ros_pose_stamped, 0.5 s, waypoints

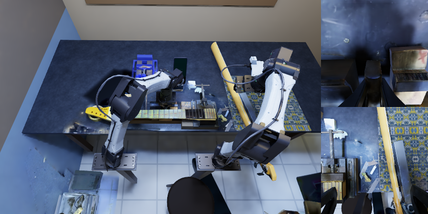R 270 -348 252, 41 0 -91, 0 -100 0, 97. L 302 1 37, 1 -1 -100, -2 -100 1, 18. Camera -178 38 873, 49 -1 -87, 0 -100 1
right_pose: {position: {x: 0.2704, y: -0.3480, z: 0.2520}, orientation: {x: -0.977, y: -0.001, z: -0.211, w: 0.001}}
right_gripper: {position: 0.0967}
left_pose: {position: {x: 0.3023, y: 0.0014, z: 0.0374}, orientation: {x: 1.000, y: -0.008, z: 0.006, w: 0.003}}
left_gripper: {position: 0.0178}

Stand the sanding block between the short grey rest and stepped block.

right_pose: {position: {x: 0.2708, y: -0.3479, z: 0.2529}, orientation: {x: -0.977, y: -0.001, z: -0.213, w: 0.002}}
right_gripper: {position: 0.0971}
left_pose: {position: {x: 0.3006, y: 0.0017, z: 0.0290}, orientation: {x: 1.000, y: -0.004, z: 0.004, w: -0.001}}
left_gripper: {position: 0.0000}
